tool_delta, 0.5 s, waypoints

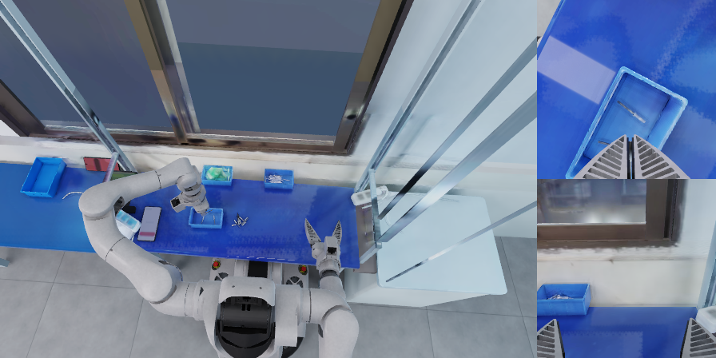R 234 1219 438, 3 39 92, 100 2 -4, 119. L -268 1331 520, 1 100 1, -44 0 90, 3. Camera 1415, 1 89 46, 100 -1 0

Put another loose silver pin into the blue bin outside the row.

L503498551500501500515
